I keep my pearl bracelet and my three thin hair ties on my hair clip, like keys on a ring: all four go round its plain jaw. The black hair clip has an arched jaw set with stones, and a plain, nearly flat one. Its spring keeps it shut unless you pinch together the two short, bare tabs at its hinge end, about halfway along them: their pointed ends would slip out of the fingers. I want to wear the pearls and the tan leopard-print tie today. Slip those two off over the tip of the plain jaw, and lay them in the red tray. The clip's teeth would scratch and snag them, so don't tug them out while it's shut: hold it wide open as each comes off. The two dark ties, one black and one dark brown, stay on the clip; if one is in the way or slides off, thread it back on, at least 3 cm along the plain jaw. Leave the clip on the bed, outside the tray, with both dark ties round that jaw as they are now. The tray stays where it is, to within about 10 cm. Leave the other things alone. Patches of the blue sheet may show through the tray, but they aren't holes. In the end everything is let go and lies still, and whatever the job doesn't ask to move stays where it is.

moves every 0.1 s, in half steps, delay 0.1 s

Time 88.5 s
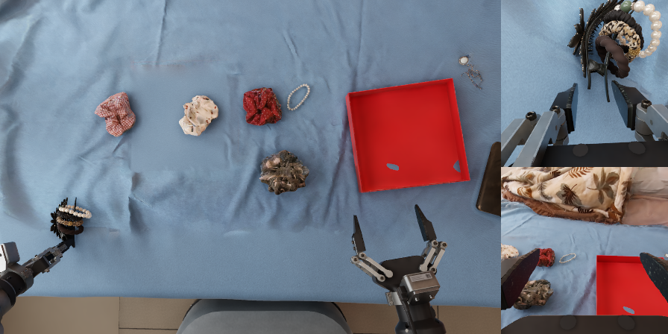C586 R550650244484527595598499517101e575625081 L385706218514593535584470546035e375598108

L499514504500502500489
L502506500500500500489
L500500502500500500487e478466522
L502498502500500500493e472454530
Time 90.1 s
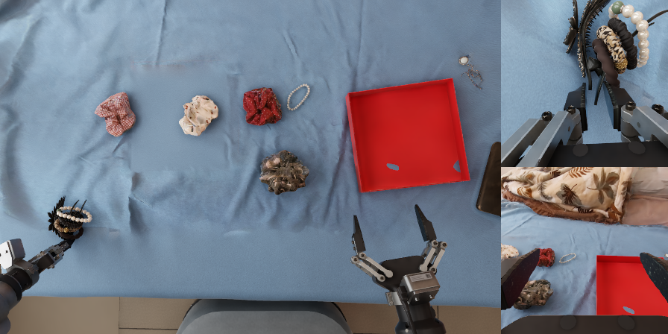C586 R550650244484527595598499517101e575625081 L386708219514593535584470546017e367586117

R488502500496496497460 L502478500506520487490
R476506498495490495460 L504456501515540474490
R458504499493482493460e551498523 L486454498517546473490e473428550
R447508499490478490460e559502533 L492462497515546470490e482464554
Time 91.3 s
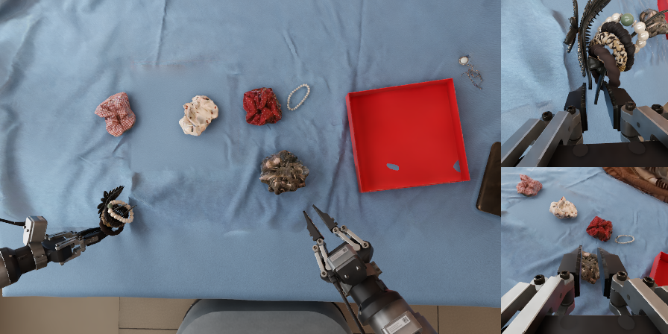C586 R518658241453556568579492561019e599628112 L419694228570566526571432482017e367592133

R429520500485466481500 L612488542509522483490e524550559
R430524496485464481500 L613490540509522483490e527544568
R429520500485466483500e532394707 L609492538509524483490
R432520504485468481500e501392697 L613492538509522483490
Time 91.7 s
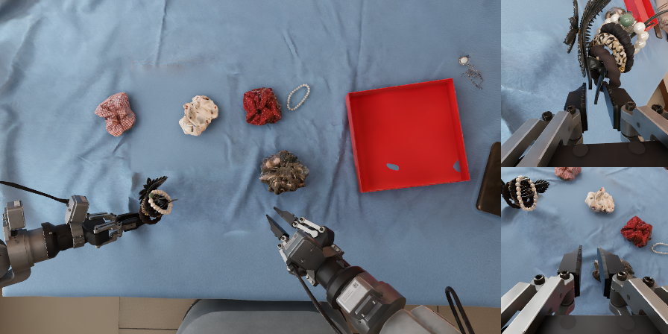C586 R502661239445568548562495579019e620611152 L441692235581556517558426467017e373603144

R436522507485466479500 L607492539509520485490
R435522511487466481500 L605490539509520485490e543534577
R445526515489474484500 L578492530506516489490e531516566
R453534514490480486500e440452597 L553496520503512492490
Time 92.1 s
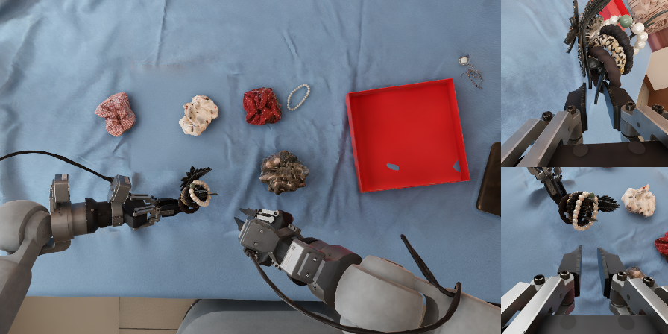C586 R487666238444579526542499591019e615594185 L462690241588546507544423455017e381611156

R461538513495488493500 L523502510
R467540516 L511502506
R478538510
R481530505e474482530 Le492482513
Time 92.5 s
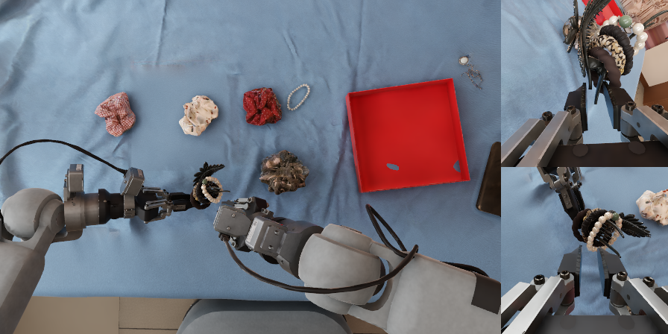C586 R479672240446582520535500594019e606590198 L466690243589544505541422453017e383613161

R493518505e486474524 Le492482513
R503506507 L496504499
R503502505
hold
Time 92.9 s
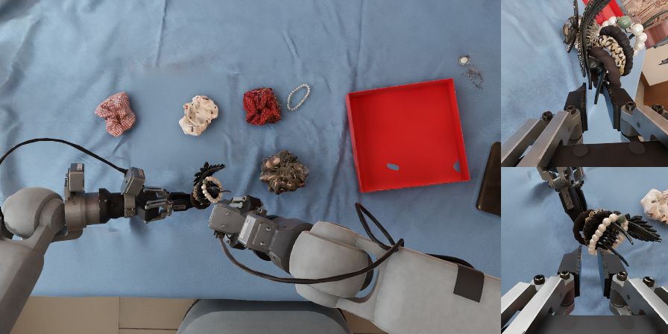C586 R477675241446582519535501594019e603588201 L466690243589545504541422452017e383611163

hold
hold
hold
hold
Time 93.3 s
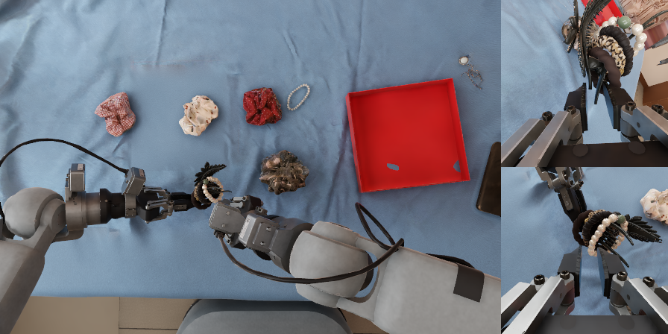C586 R477675241446582520535500594019e603588201 L467690243590544504541422453017e383611163

hold
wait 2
R493524507504498511500
R484550511509496520500
R491564503502498511500
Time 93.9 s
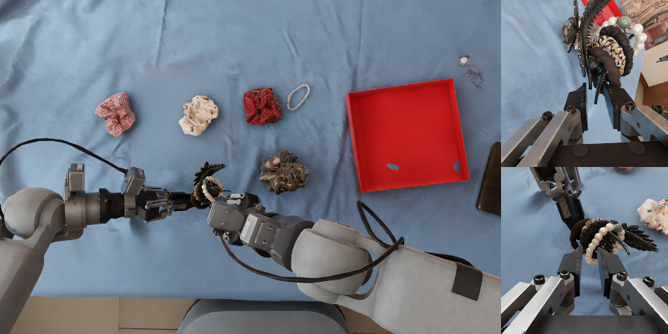C586 R475676243441577522534499594019e603589200 L466690243590544504541422453017e383611163

R488550500
R484518501e481496517
R494508499e489486514
R504502503500500500481
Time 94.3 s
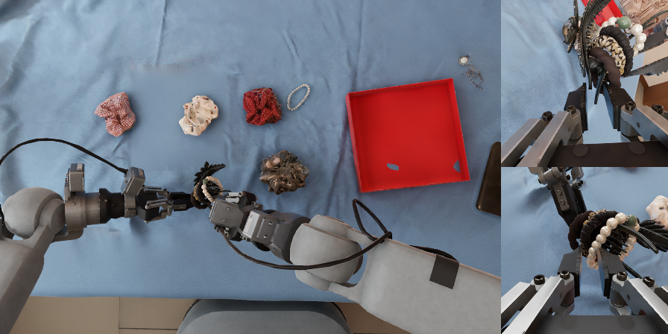C586 R473684243438576522533500594019e601593201 L466690243590544504541422453017e383611163

R500500500500500500481
R500500498500500500489
R500500498500498500492
R500500498498498500492
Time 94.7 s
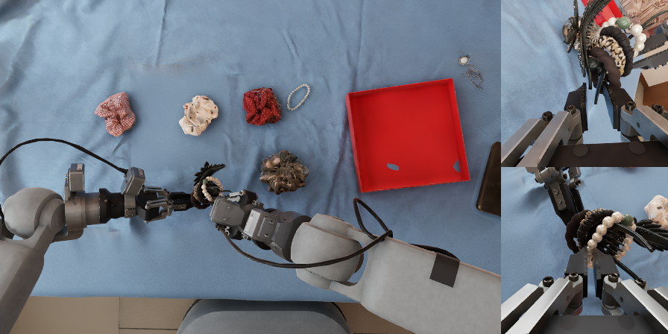C586 R473684244438576522533500594009e601591201 L466690243590544504541422453017e383611163

R500500498498500500492
hold
hold
hold
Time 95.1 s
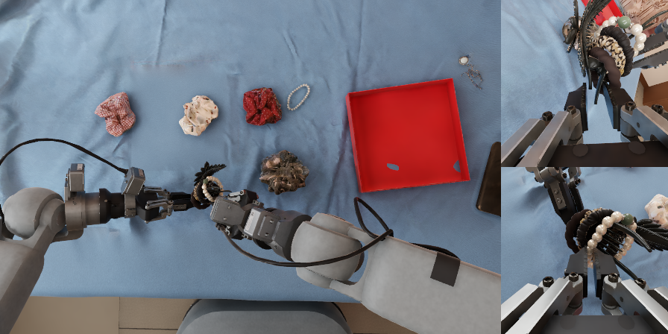C586 R473684244439576521533500594009e601591202 L466690243590544504541422453017e383611163

hold
R511478498
R522456500
R538438501
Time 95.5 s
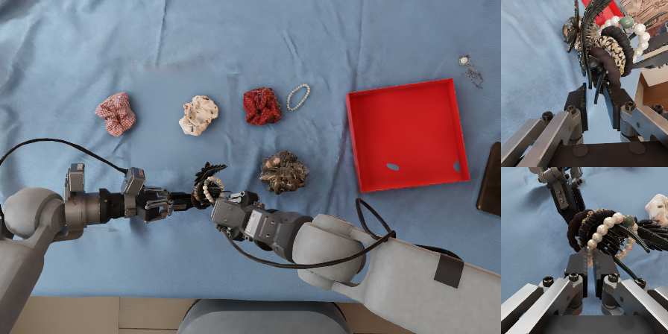C586 R474682243439576521533501594009e602590201 L466690243590544504541422453016e383611163

R545432498
R556430494
R561430490
R584464519501502496492e548442470
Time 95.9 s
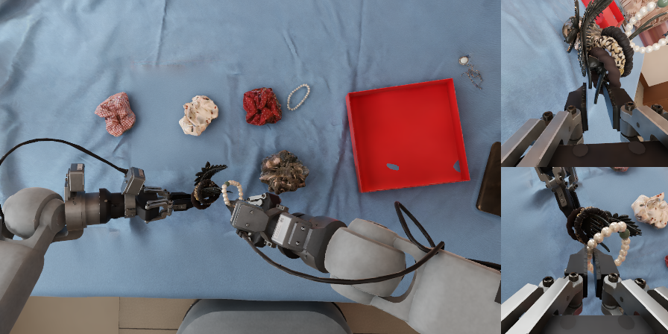C586 R485670242439576521533501594009e612582196 L466690243590544504541422453016e383611163

R600498544497502491492e534450478
R619524564496504487492
R623528573498506487492
R621530572498506487492
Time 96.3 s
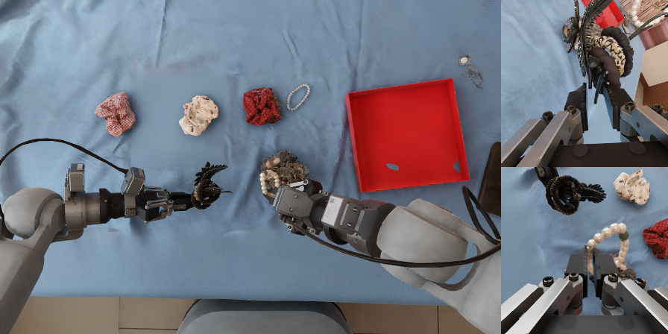C586 R504670249443580519534501594009e619573191 L466690243590544504541422453016e383611163

R621530572498506487492
R621528572496508489492
R625528571496508489492
R625528573498506487492
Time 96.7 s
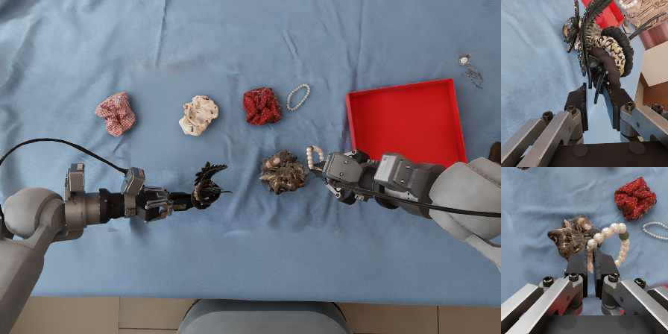C586 R527676261450585518536502593009e621570189 L466690243590544504541422453016e383611163

R625530571498506487492
R623528571498506487492
R623528571496506487492e485516516
R623530571496506487492e478522520
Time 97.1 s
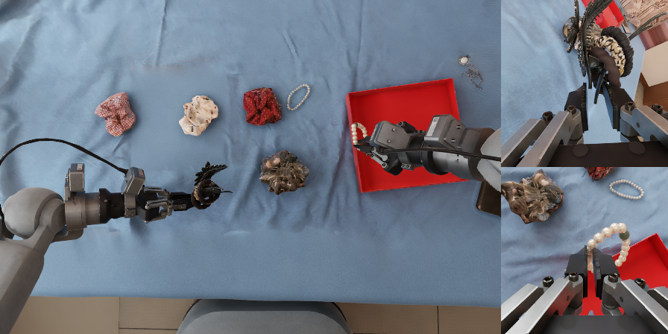C586 R550682273458589517539501592009e619570191 L466690243590544504541422453016e383611163

R620534570498508489492
R605552559498506489492
R593566549498506489492
R555582524497504493492
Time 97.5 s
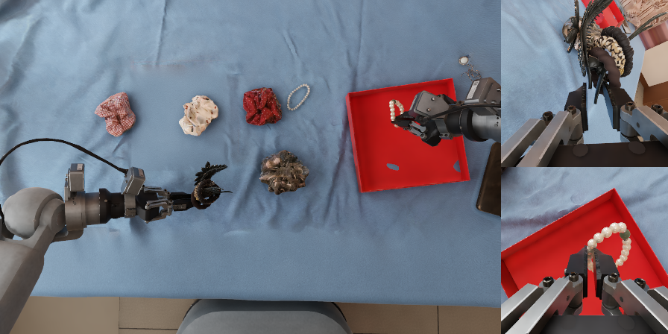C586 R570690286464592516541500591009e613575197 L466690243590544504541422453016e383611163

R531588508
R511574498
R509554497
R510526502500502498515e490526498
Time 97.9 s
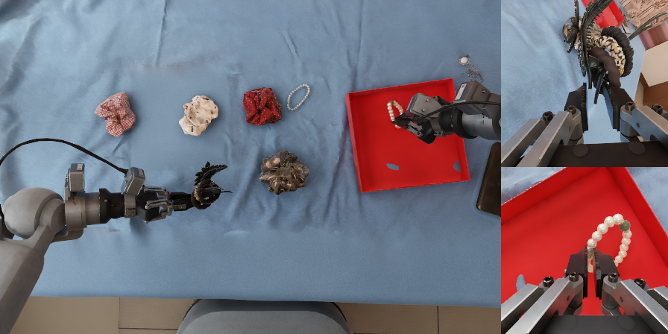C586 R574704288466593516542500591009e605584201 L466690243590544504541422453016e383611163

R508512499500502500515e499516494
R504502501500502502513
R506498501
R502472502
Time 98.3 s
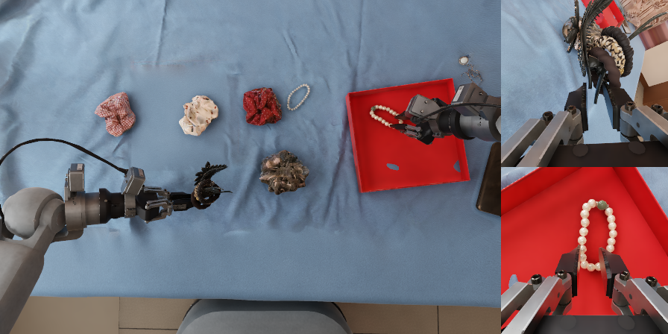C586 R575707288466593516543500590022e605586201 L466690243590544504541422453016e383611163

R500446502
R481412495
R459396480504498503500
R416414461505494509495
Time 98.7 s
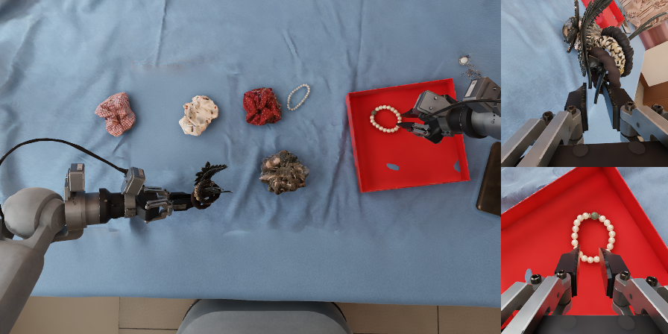C586 R575695286466593516544500590023e611580198 L466690243590544504541422453016e383611163

R386442445506492511495
R368462432504492513500e536504458
R368464430504492513500e527512462
R372468430505494515500
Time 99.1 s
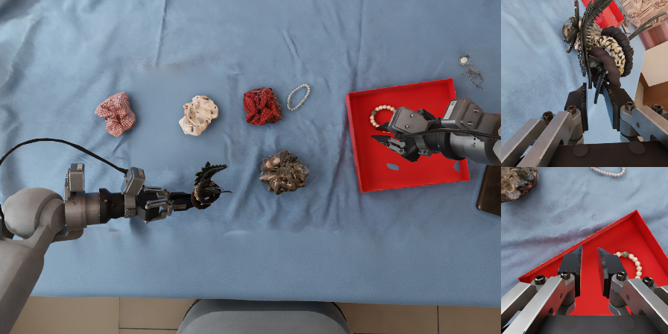C586 R555684277460590518541500591018e619575190 L466690243590544504541422453016e383611163

R373470429504494513500
R377472427502494513500
R373470429504492513500
R379472428504494511500
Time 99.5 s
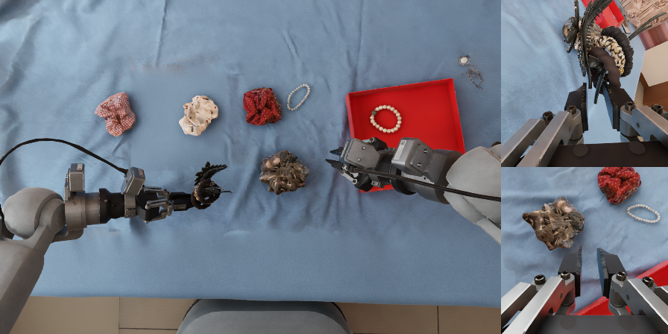C586 R530678264452585520539500592018e622578186 L466690243590544504541422453016e383611163

R377470427504494513500
R375470427504494513500
R377470427504494513500
R375474427504494513500
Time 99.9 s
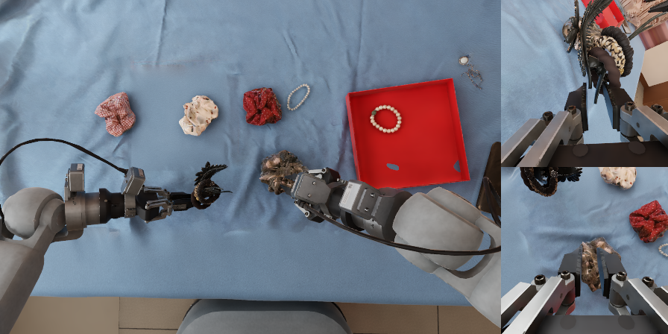C586 R507673251445581522536500593018e620582186 L466690243590544504541422453016e383611163

R376478431504494513500
R425488456501494506500
R473496481e490500510
hold
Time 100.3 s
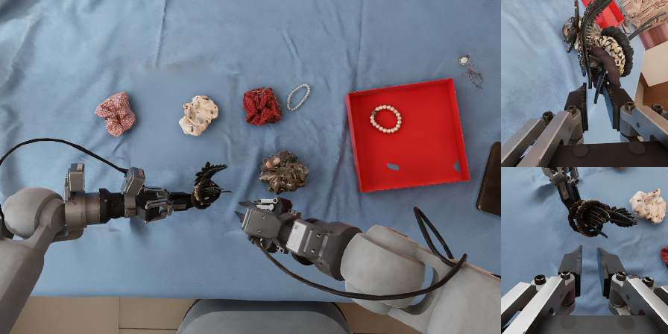C586 R488669240439577521533500594018e616587190 L466690243590544504541422453016e383611163

hold
hold
hold
R465516500502500502500
R430536496
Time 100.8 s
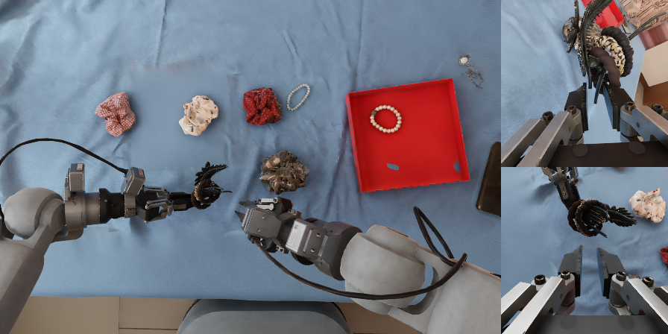C586 R487669241440577522533499594018e615587191 L466690243590544504541422453016e383611163

R433548490
R457548501
R486532510e478500518
R497514504e492490513
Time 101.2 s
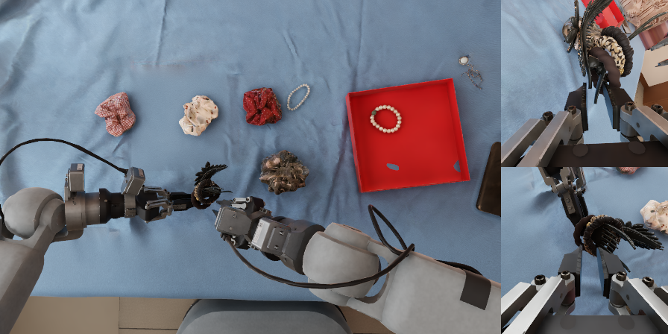C586 R476676241438576521533500595018e607593196 L466690243590544504541422453016e383611163

R506504503
hold
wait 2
R489514502501504504500
R479528504501506508500
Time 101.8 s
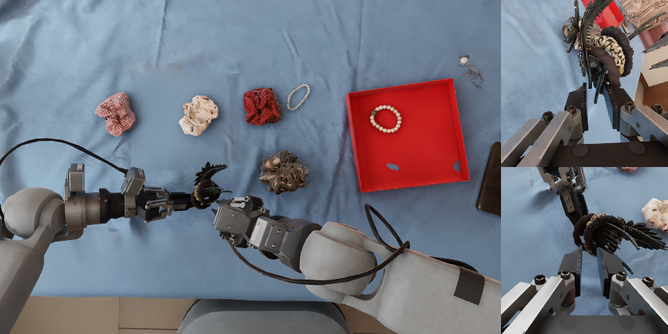C586 R475678241438576522533500594018e605592197 L466690243590544504541422453016e383611163

R474536499
R477534506
R487518506e481496517
R498508502e491486515
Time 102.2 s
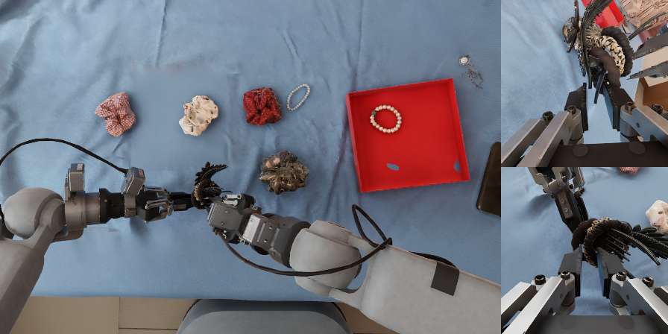C586 R471683242436574523535501594018e602596198 L466690243590544504541422453016e383611163

R502500502502500498482
R498498500502500500482
R496498497500498500490
R497498495e497492506
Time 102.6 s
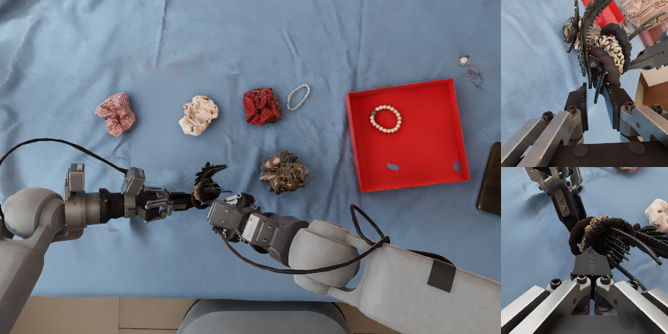C586 R471684243437574524536500593000e601595199 L466690243590544504541422453016e383611163

hold
hold
hold
hold
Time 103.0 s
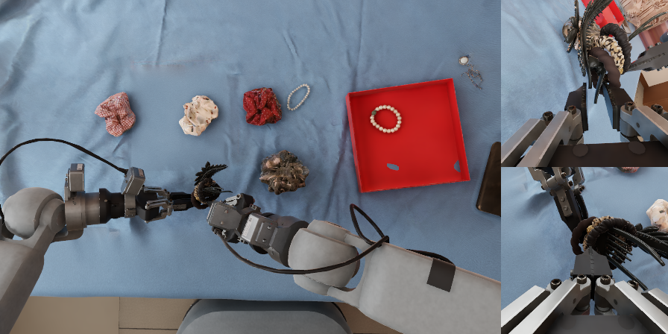C586 R471684242437574523535500594000e601594200 L466690243590544504541422453016e383611163

R500500500500500500515
R500500500500500500515
R498500502500500500513
R496500501
R493504503
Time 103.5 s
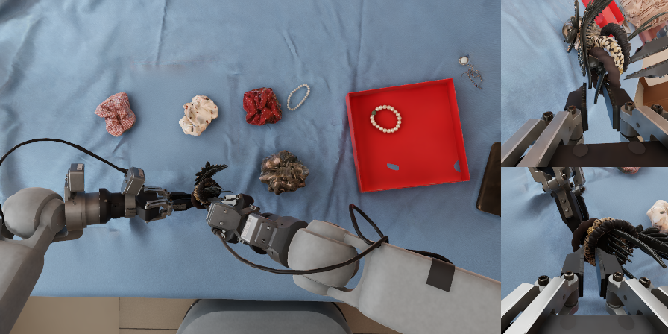C586 R470683242437574523535500594014e600594200 L466690243590544504541422453016e383611163

R495506503e492490513
R499504504e494486511
R503502505
R503502505500500500486
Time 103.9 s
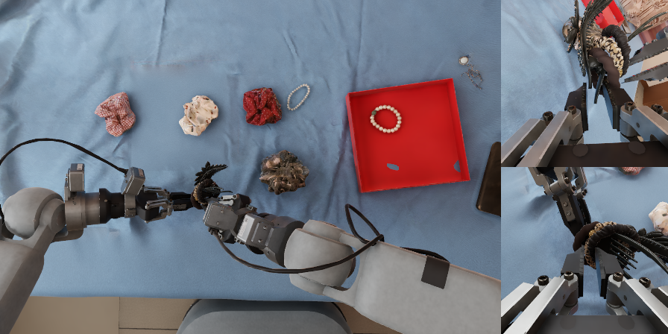C586 R469684242437574523535500594015e599593202 L466690243590544504541422453016e383611163

R502502502500500500486
R502502500500500500492
hold
hold
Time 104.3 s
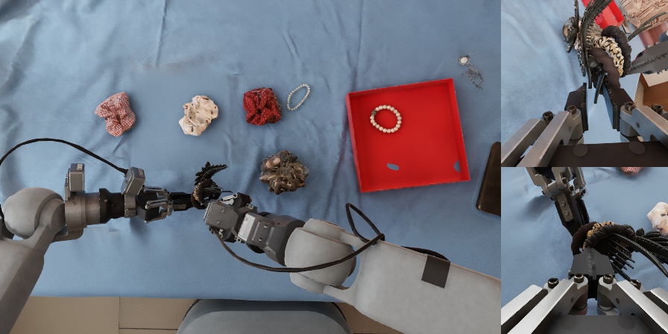C586 R469684243437574523535500594003e600592202 L466690243590544504541422453016e383611163

hold
R518484503
R532466506
R544448506
R545438500
R548434490
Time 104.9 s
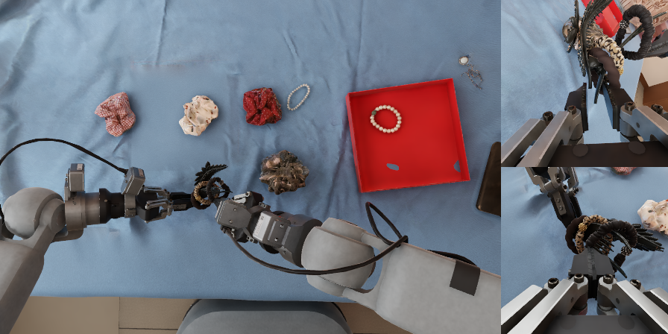C586 R476678244437574523535500594003e605588199 L466690243590544504541422453016e383611163

R549430484
R554480473494504487498
R555530467489508472498
R545578461484510463498e467490535
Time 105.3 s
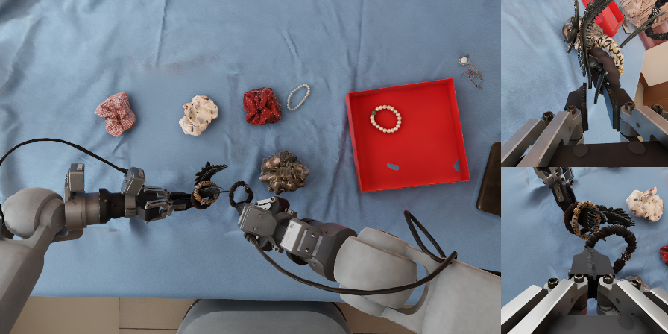C586 R488672241443579523538500593003e613581195 L466690243590544504541422453016e383611163

R539600466481512458498e442500553
R532606477488506467498
R524598490495504483498
R518596493497504493498
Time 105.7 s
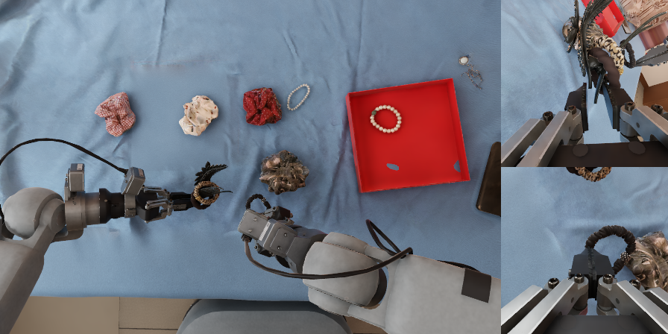C586 R495690235464592517543500590003e605582202 L466690243590544504541422453016e383611163

R505590495e466516518
R503570496e465500524
R508550499
R506524503
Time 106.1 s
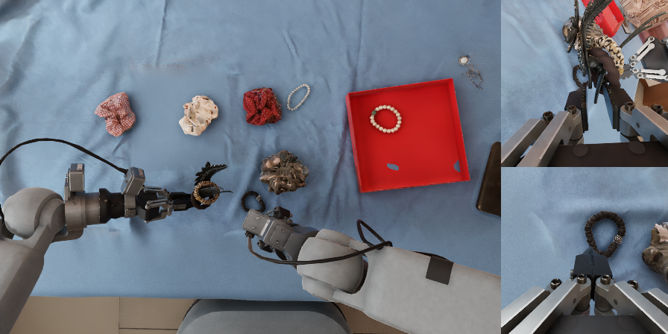C586 R496705234466592517544500590000e599586205 L466690243590544504541422453016e383611163

R502510500
R500500500
R500500500
hold
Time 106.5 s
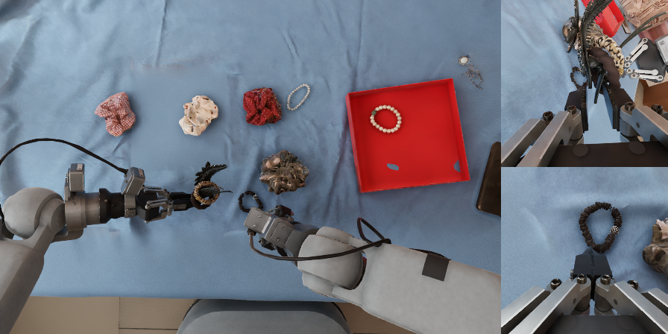C586 R497707234466593517545500590000e598586205 L466690243590544504541422453016e383611163

hold
R500478500500500500518
R500454500500500500518
R493418503502500500516
R485396503502500500505e510426514
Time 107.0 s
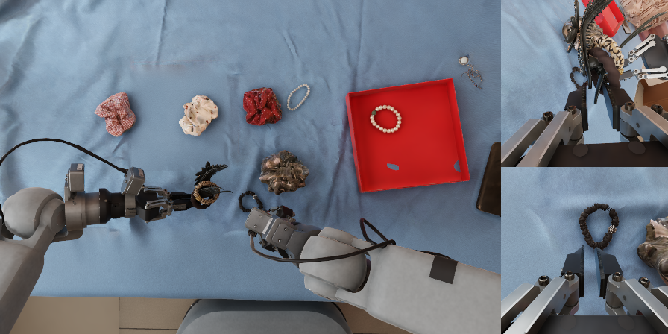C586 R498702234467593517545500589016e600583205 L466690243590544504541422453016e383611163

R464380506509494520500e526422501
R454378510518486536500
R450404505517486544500
R436422507518484546500
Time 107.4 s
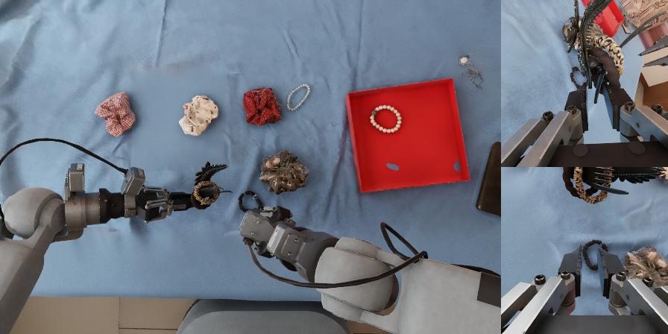C586 R490680237451584522540500592018e606572204 L466690243590544504541422453016e383611163

R435478513510492526500
R436528515501498506500
R444540516
R465538516e465540516
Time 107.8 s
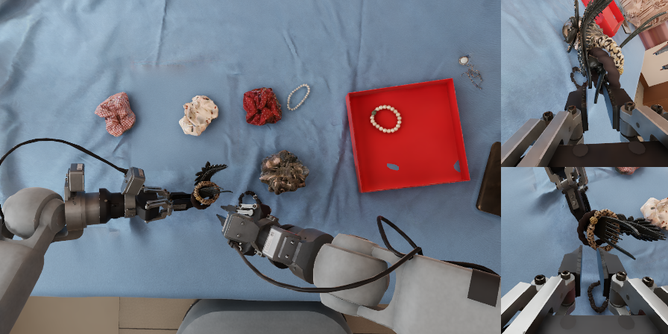C586 R477676239437574523534500594018e605576204 L466690243590544504541422453016e383611163

R486524512e485528503
R493510503
R498500502
hold
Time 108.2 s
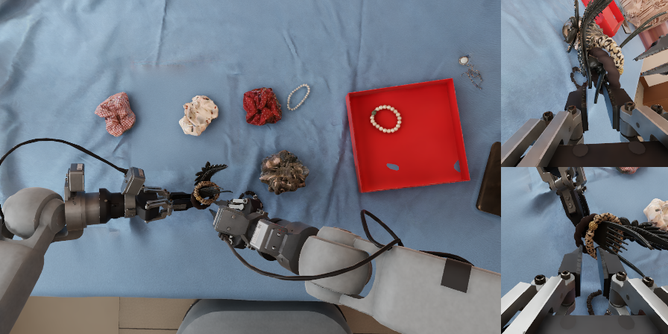C586 R474680240437574523535500594018e600580206 L466690243590544504541422453016e383611163

hold
R489516504
R478532508500502502500
R474536510
R476532510
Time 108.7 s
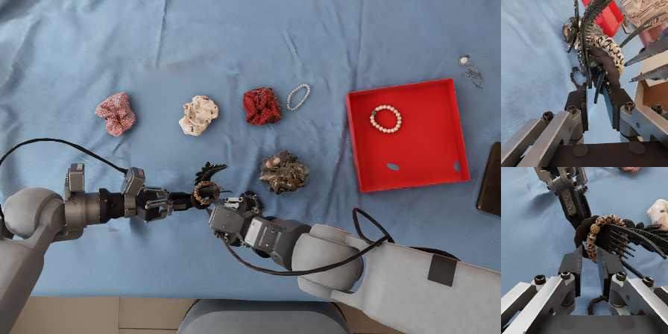C586 R471684241436574523535501594018e598582207 L466690243590544504541422453016e383611163

R486516510
R495506505
R501500504500500500482
R500498502500500500482
